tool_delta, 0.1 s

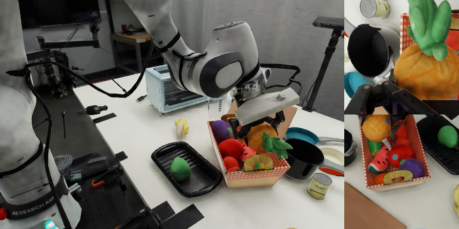R 249 376 490, 37 93 1, -93 37 -6, 81. Camera 512, -2 50 87, 100 4 0

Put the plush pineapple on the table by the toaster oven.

R501502497500500500460
